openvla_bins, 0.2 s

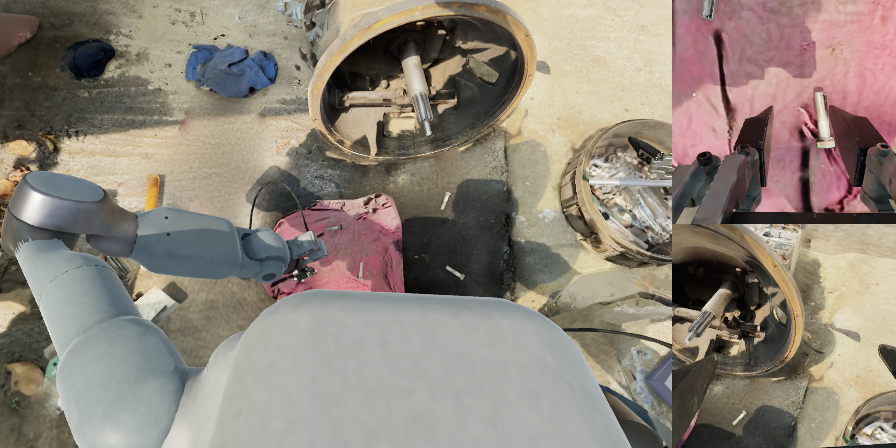R 502 -151 703, -28 -63 73, 94 -34 7, 101. L -67 98 1141, 24 13 96, 38 90 -21, 37. Camera 1187, 0 -22 -97

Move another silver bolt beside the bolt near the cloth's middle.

128 128 128 128 128 128 255 114 141 112 131 123 116 97
